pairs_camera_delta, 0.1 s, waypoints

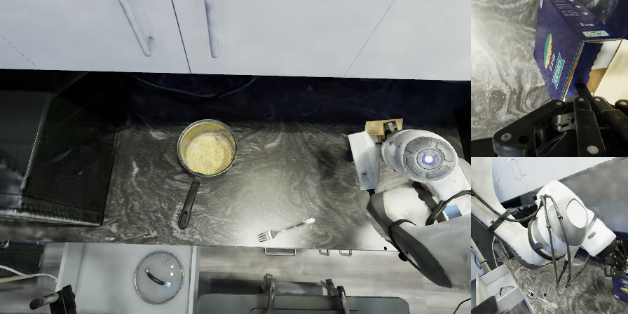R 421 -34 744, 35 -11 93, -23 -97 -2, 0. Camera 842, 0 -30 -95

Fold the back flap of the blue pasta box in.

position x=+5 y=-6 z=+17 rotation rx=+0.0 ry=+0.6 rz=+0.4 grip=+1
